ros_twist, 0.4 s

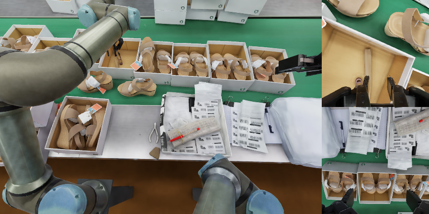R 373 -376 406, 46 0 -89, 2 100 1, 87. L 727 304 136, -8 20 -98, -32 93 21, 33. Camera 68 -3 757, 46 2 -89, 3 -100 -1

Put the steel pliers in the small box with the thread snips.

right_twist: {linear: {x: 0.000, y: 0.000, z: 0.000}, angular: {x: 0.00, y: 0.00, z: 0.00}}
right_gripper: {position: 0.087}
left_twist: {linear: {x: -0.234, y: -0.147, z: 0.049}, angular: {x: -0.18, y: -0.03, z: -0.19}}
left_gripper: {position: 0.033}
